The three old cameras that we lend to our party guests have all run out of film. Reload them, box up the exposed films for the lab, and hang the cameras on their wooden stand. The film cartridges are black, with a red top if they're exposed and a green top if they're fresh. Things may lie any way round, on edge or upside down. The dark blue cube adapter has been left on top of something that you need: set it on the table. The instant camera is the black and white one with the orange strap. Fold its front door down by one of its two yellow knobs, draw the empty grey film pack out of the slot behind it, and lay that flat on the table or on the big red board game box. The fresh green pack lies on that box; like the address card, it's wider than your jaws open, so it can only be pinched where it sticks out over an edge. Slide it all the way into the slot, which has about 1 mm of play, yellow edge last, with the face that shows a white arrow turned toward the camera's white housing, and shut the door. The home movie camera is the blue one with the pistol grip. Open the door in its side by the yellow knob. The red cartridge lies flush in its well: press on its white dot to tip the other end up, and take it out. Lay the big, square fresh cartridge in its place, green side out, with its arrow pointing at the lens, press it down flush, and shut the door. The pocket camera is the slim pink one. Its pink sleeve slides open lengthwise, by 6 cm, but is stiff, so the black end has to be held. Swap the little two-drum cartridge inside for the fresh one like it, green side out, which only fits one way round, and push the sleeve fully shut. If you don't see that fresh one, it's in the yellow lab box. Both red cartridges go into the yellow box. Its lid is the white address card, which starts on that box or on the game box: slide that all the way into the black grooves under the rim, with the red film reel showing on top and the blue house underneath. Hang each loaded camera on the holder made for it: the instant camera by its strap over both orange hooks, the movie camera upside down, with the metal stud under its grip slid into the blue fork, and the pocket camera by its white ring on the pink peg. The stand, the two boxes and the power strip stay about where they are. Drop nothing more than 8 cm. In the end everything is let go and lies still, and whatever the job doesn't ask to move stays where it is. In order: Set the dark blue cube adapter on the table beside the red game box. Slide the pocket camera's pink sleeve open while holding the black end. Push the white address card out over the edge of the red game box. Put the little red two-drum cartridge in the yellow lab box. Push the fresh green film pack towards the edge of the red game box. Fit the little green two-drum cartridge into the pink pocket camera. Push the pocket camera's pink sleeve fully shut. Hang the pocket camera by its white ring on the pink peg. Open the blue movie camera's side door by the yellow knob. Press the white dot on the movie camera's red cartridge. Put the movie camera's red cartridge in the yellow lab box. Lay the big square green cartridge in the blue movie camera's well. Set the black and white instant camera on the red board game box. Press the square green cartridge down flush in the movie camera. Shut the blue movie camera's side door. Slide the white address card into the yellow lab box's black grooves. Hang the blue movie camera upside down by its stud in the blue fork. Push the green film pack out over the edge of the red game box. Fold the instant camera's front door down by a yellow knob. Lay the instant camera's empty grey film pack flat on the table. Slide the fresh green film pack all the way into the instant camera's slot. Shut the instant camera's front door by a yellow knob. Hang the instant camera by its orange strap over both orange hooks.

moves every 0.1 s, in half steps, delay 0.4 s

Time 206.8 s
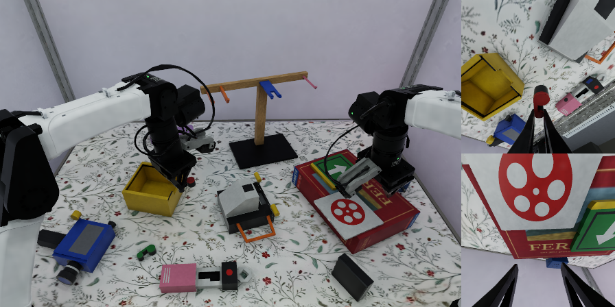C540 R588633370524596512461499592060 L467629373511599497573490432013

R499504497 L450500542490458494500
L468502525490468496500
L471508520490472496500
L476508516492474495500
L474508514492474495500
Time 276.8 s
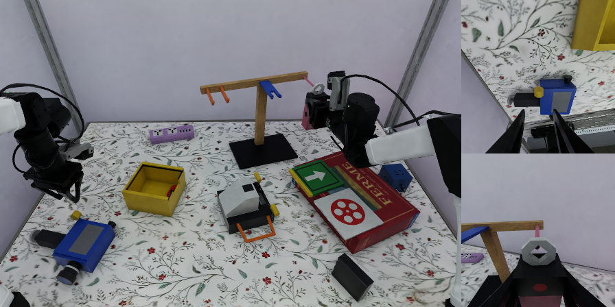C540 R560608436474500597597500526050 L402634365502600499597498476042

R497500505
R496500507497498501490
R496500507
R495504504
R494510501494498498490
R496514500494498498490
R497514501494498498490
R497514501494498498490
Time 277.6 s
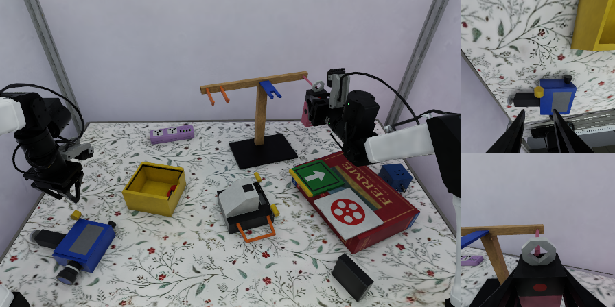C540 R560606437474498597597500526050 L402634365502600499597498476042

R497514501494498498490
R497514498494498498490
R497512498
R498510499
R498506499
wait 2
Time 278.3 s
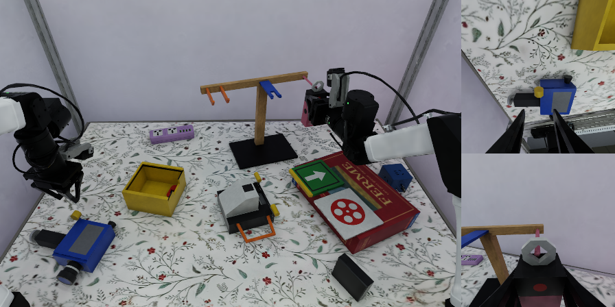C540 R560607437474500597597500526050 L402634365502600499597498476042

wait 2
R497500501
R496498502
R497500505
R496498507
R495498508
R495498508
R494496510
R494498510
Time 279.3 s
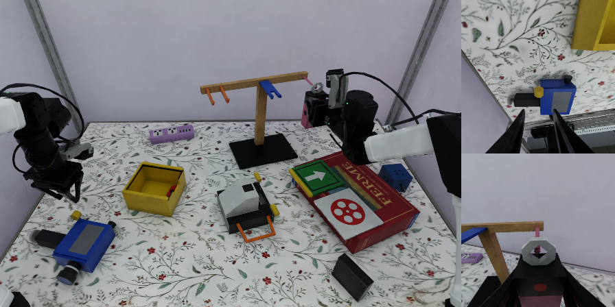C540 R560608438474501597597500526050 L402634365502600499597498476042

R494498510
R493498507
R494498506
R493498503
R494498501
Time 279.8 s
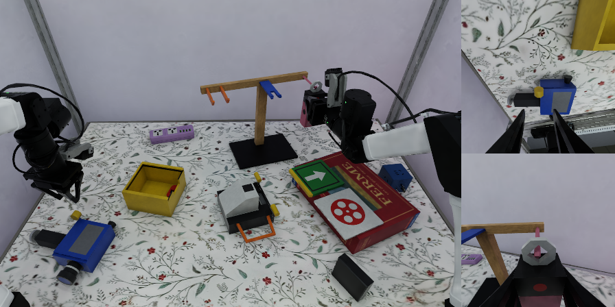C540 R559608439474501597597500526050 L402634365502600499597498476042

R494498501
R494498501
R494498501
R496498500
hold
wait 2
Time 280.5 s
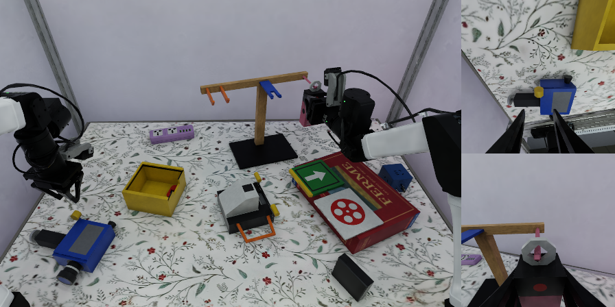C540 R559608440474501597597500526050 L402634365502600499597498476042

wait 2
R501500506 L500514500
R501502510 L500530500
R499502513 L499544497
R499504513 L499552497
R500508512 L501550503500498500500
R500508507 L500544507
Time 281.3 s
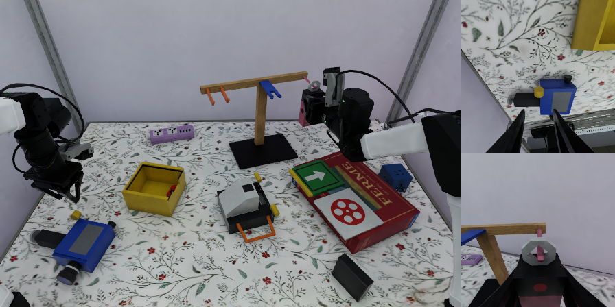C540 R558608440474501597597500526050 L402635365502600499597498476042

R501508506 L500540507
R502506504 L500532504
R503502502 L499532502
R503502502 L499530502
L500532500
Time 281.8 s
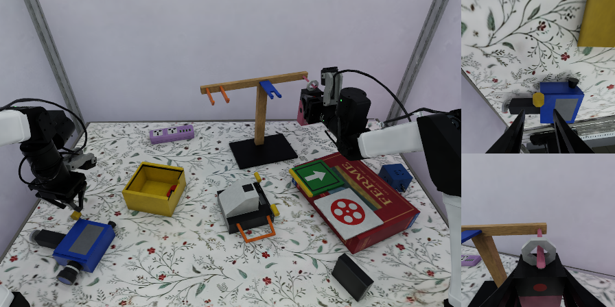C540 R558609442474502596597500526050 L402642364502600499597498476042

R502502501 L498534499
R503502502 L498534499
L500528500
L500522500
L500518500
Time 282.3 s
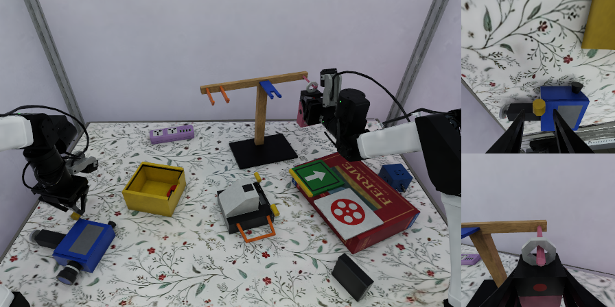C540 R558610442474502596597500526050 L402645365502600500597498476042

L499516497
L500516496
L500514496
L499508497
hold
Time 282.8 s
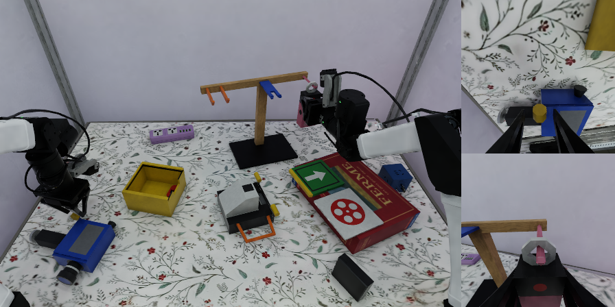C540 R558610442474502596597500526050 L402648365502600500597498476042

hold
hold
hold
R500500500502500501525 L501500498500498500495
R500500500502500501525 L501500498500498500495
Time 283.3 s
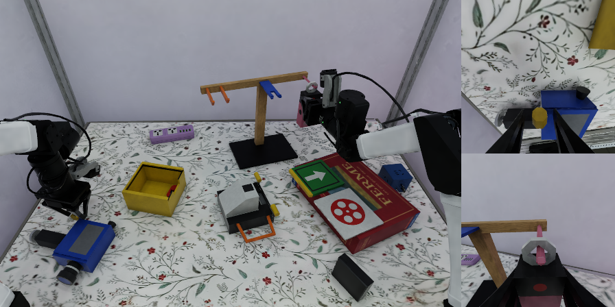C540 R558610442474501597597500526050 L402649365502600499597498476042

R500500500502500501520 L500500500500498500494
R500508500 L500498500500500500494
R500512500 L500498500500500500494
R500514500 L500498500500500500494
R500514500 L500498500500500500494
R500512500 L500498500500500500494
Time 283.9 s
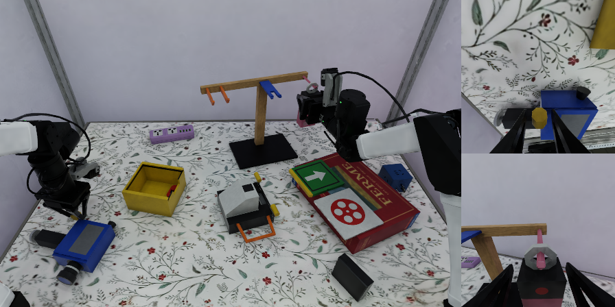C540 R558609442474499596597500526073 L402650364502600498597498477035

R500510500 L500498500500500500494
R501508498 L499498502500500500494
R501506498 L501498503502500501494
R501506498 L501498503502500501494
R499506497 L501498503502500501494
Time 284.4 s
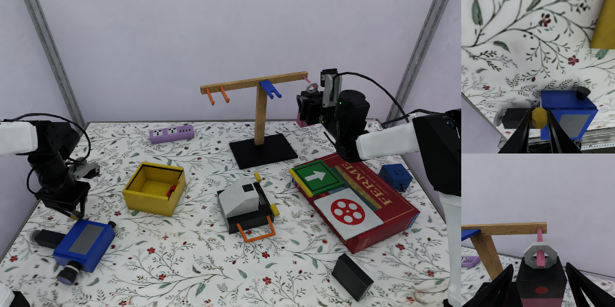C540 R558610443474499597597500526073 L402650364502600498597498477024

R499506497 L502498501500500500495
R501506498 L502498501500500500495
R505506489 L502498501500500500507
R506506480
R508506469
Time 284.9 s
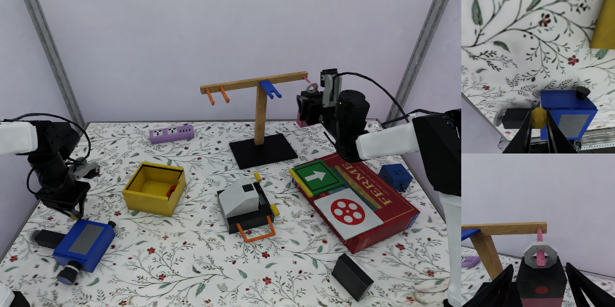C540 R558610443474499597597500526073 L402650364502600498597498477020

R509492463 L501498503
R511470457506500502500 L501498503
R510444454512500503500 L501498503
R513434446516500505500
R514434445516500505500 L501498503
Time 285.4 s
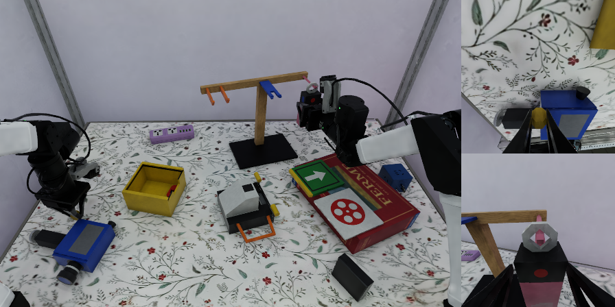C540 R558616441474505596597500526073 L402650364502600498597498477020

R514444448516500505500
R509448463514500504500 L500498504
R508452469514500504500 L500498504
R507454471514500504500
R507456467514500504500 L501498503
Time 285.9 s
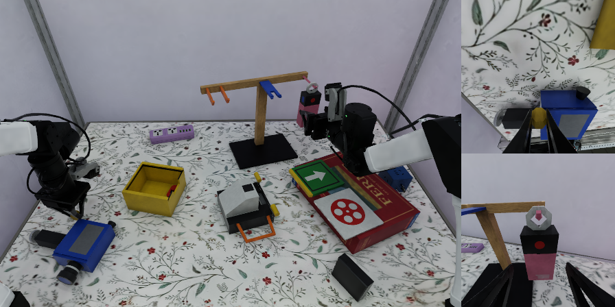C540 R560617433474507596597500526073 L402650364502600498597498477020

R506454468514500504500
R507450471514500504500
R505450473514500504500
R505452473514498504500
R505456477512498503500
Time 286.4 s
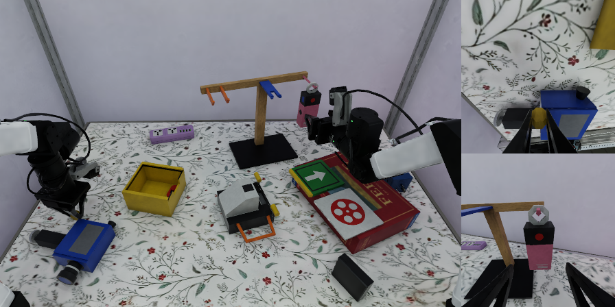C540 R562617428474507596597500526073 L402650364502600498597498478020

R502458482512500503500
R501458487511500505500
R500458488511500505500
R502460489511500505500
R502460489511500505500
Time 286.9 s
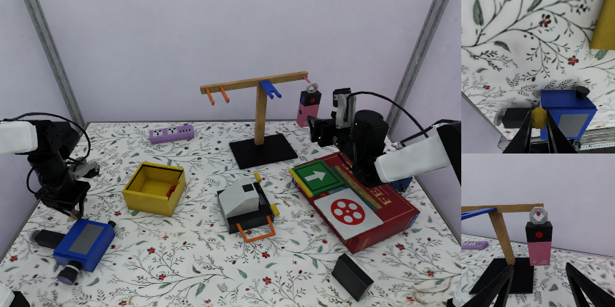C540 R563616425474506596597500526073 L402649364502600498597498478020

R501462491510500504500
R500472493508500503500
R499488497
R498504499
R499512502
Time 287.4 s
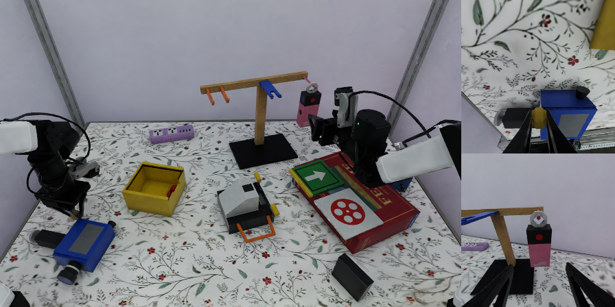C540 R563613424474503596597500526073 L402649364502600498597498478020

R499512502
R499512502
R499512502
R499512502
R499512502
R499510502
R499510502
R499510502 L503488499
R499510502 L506474499
R499510502 L508462498
R499510502 L511454498
R500508500 L517454492
R500504500 L521452490
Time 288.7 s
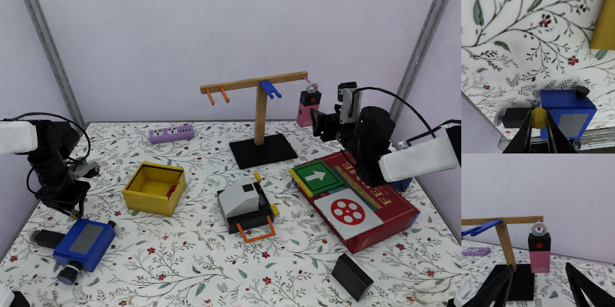C540 R563609423474499597597500526073 L402649365502600498597498478020

L525450487
L527450484
L530452483
L531456482
L533458481
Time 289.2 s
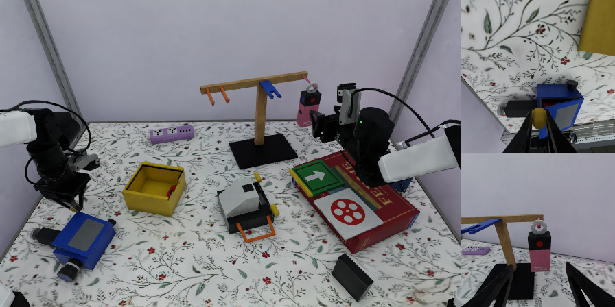C540 R563610423474500596596500526073 L404642365501600498597498476020

L536460480
L536464480
L534470479
L531476482
L522482483
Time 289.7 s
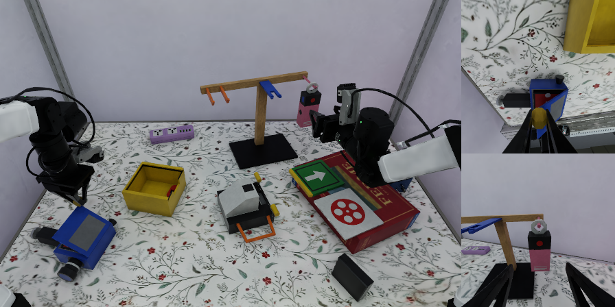C540 R563610423474500596596500526073 L409635364501600498597499476020

L520486484
L520488484
L522488483
L525486483
L525488483
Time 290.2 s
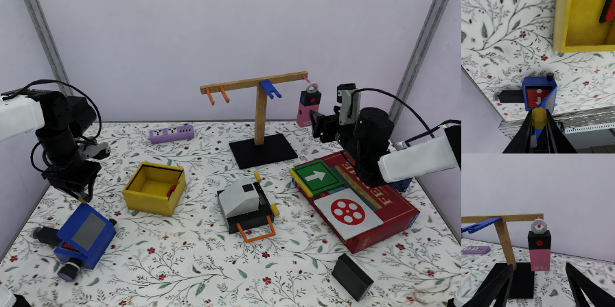C540 R563610423474500596596500526073 L414632363500600499597499476020

L520490484
L514494485
L510494488
L509496486
L509496486
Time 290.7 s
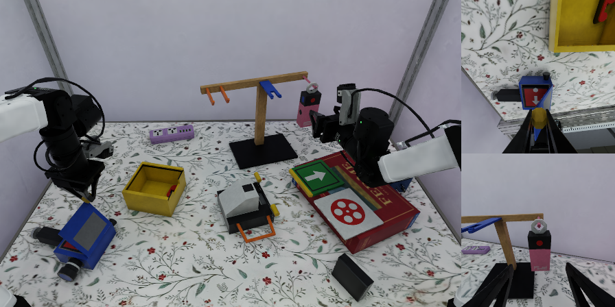C540 R563610423474500596596500526073 L416631363500600499597500476020

L509496486
L507496488
L505498489
L501500491
L498502492
L498504492
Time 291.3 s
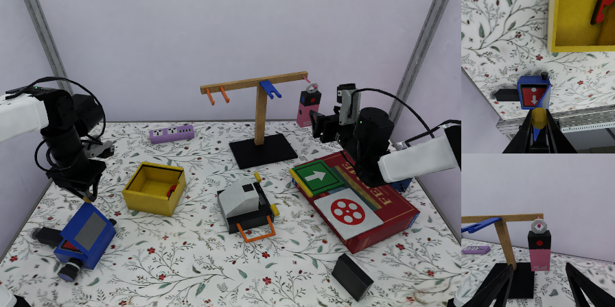C540 R563610423474500596596500526073 L418630362500600500597500477020

L497504493
L497504493
L499504494
L499504494
L498504496
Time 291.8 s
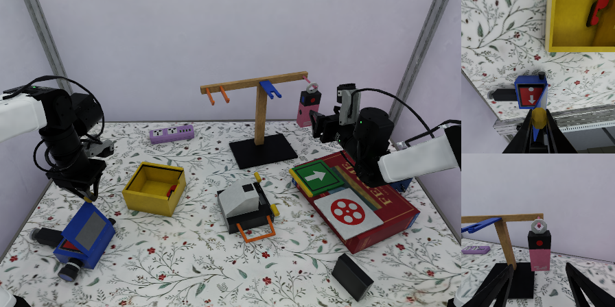C540 R563610423474500596596500526073 L418630362502600500598498478020

L498502496
L498502496
L498502496
L498502496
L498502496
L498502496
L498502496
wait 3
L498502499500500500530
L498502499500500500530
L499500502502500501521
L502494515508500498500
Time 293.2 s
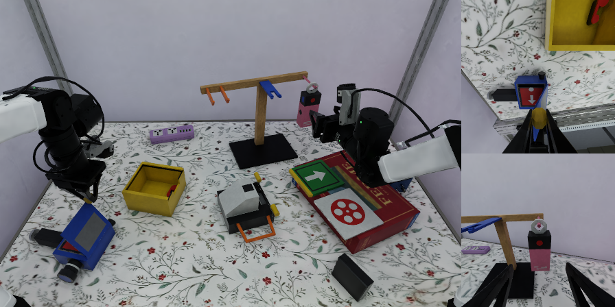C540 R563610423474500596596500526073 L418630361502600500598498478020

L503492518508500498500
L503492518508500498500
L516500512508498498500
L527508505508496498500
L540512497506496499500
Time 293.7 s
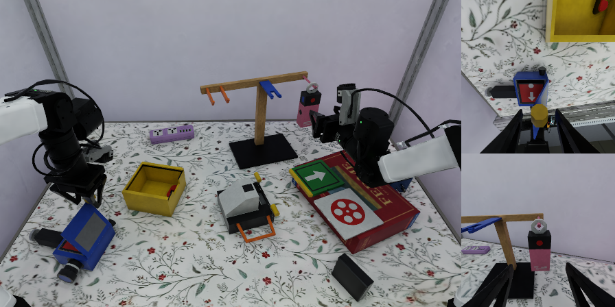C540 R563610423474500596596500526073 L417631359501600496598498478049

L546516487503494499500
L544510483501492498500
L545506481501490498500
L546502480501490498500
L550504477501492498500
L548510476498492499500
L547516475498492499500
